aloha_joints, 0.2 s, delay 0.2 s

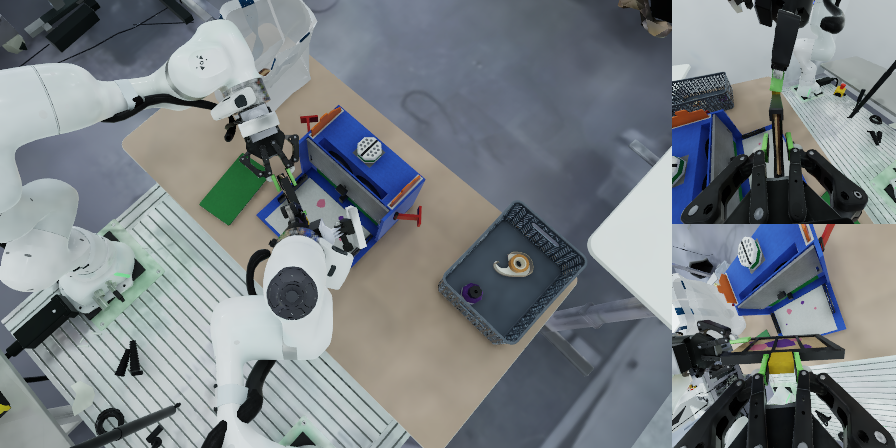R joints 44 -24 -1 -134 1 142 67, 406 -34 300, 41 36 -84, -30 -81 -50, 35. L joints -53 0 41 -115 -61 95 116, 449 73 271, -32 -82 -48, -93 36 0, 27. Camera 255 -259 1183, 21 20 -96, 68 -73 0
[-0.927, -0.002, 0.713, -2.009, -1.057, 1.660, 2.019, 0.33, 0.776, -0.419, -0.023, -2.335, 0.010, 2.476, 1.174, 0.44]

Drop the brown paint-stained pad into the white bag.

[-0.926, -0.016, 0.714, -2.017, -1.053, 1.666, 2.019, 0.00, 0.776, -0.419, -0.022, -2.335, 0.010, 2.476, 1.174, 0.00]
